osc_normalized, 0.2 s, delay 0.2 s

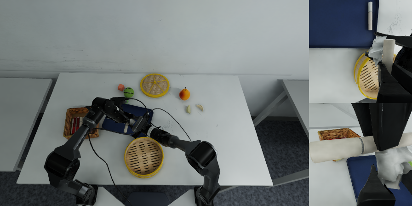R 344 87 163, 54 80 -27, 84 -51 17, 43. L 315 103 223, 15 -33 -93, -16 -94 31, 14. Camera -103 -31 1045, 54 -1 -84, 1 -100 2

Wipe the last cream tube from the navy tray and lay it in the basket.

[-0.158, 0.026, -0.012, -0.005, 0.005, 0.006, 0.24, -0.002, 0.001, -0.001, 0.000, 0.000, 0.000, 1.00]
